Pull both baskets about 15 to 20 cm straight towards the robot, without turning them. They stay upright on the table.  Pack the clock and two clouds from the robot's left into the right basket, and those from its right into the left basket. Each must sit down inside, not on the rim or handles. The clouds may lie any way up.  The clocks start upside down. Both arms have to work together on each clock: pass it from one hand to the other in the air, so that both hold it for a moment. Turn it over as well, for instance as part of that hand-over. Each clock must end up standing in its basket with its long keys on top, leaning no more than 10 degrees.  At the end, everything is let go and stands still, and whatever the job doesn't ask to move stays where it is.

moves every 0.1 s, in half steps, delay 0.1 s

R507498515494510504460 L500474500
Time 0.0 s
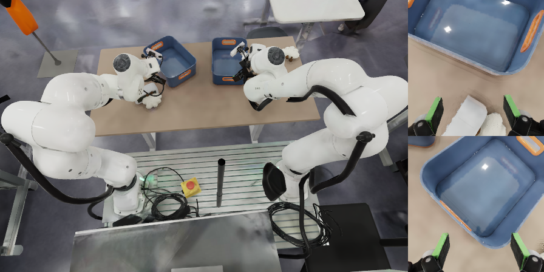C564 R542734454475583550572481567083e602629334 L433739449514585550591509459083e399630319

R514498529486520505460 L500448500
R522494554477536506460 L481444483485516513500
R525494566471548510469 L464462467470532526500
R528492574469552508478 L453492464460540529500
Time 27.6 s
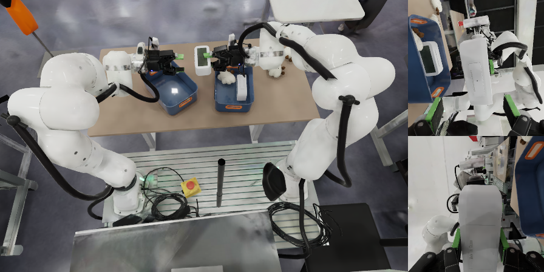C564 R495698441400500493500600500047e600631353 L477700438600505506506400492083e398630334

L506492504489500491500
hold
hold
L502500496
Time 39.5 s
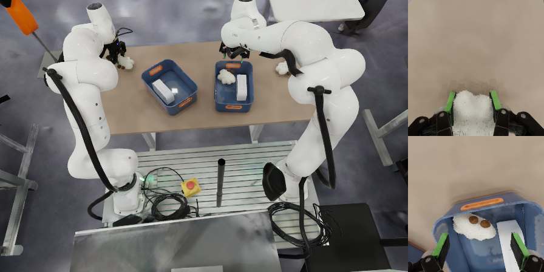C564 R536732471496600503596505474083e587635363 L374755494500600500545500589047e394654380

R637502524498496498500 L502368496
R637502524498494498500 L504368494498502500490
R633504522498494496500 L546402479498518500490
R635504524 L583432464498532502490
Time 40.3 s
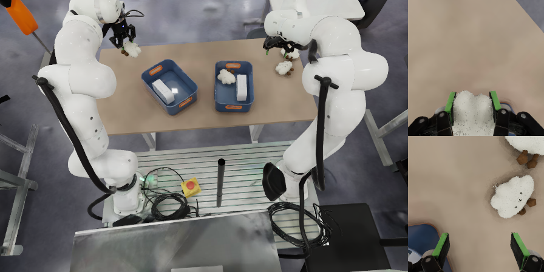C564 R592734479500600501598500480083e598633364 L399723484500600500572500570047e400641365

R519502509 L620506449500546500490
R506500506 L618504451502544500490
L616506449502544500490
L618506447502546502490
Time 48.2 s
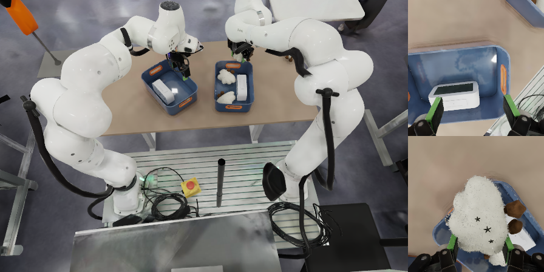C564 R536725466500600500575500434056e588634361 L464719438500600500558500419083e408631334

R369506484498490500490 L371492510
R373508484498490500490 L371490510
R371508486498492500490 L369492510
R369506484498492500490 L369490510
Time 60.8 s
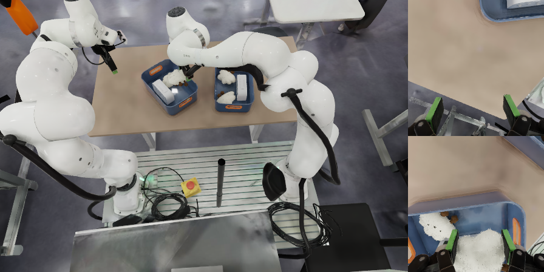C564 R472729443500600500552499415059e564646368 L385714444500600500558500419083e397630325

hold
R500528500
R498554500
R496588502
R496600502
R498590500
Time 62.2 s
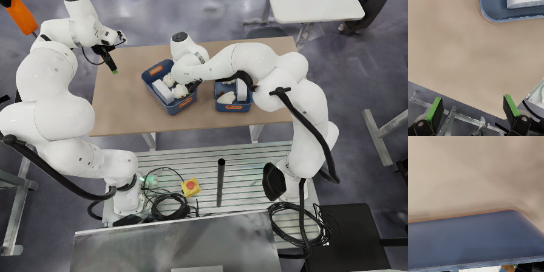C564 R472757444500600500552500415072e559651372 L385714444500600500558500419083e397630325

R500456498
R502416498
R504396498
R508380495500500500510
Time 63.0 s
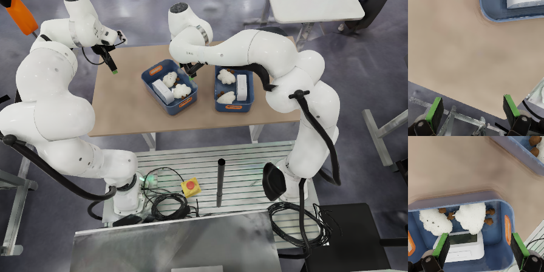C564 R477721440500600500553500415082e569642364 L385714444500600500558500419083e397630325

R577442438
R558464454
R538476469
R515492489
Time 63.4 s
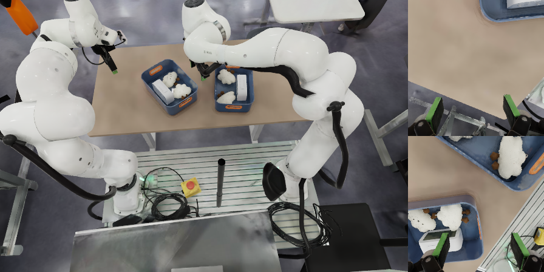C564 R490710429500600500553500415082e582633354 L385714444500600500558500419083e397630325

R506500496
hold
hold
hold
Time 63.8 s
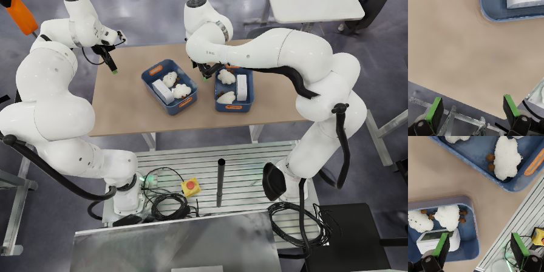C564 R492709428501600500553500415082e584633352 L385714444500600500558500419083e397630325

hold
hold
hold
hold
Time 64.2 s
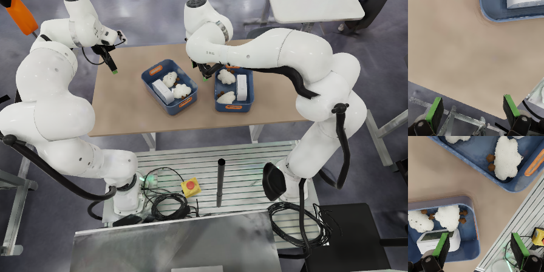C564 R492709428501600500553500415082e584633352 L385714444500600500558500419083e397630325

hold
hold
hold
hold
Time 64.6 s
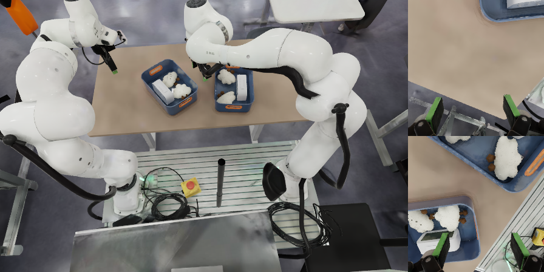C564 R492709428501600500553500415082e584633352 L385714444500600500558500419083e397630325

hold
hold
hold
hold
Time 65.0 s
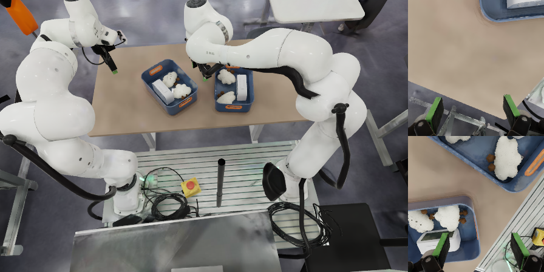C564 R492709428501600500553500415082e584633352 L385714444500600500558500419083e397630325

done
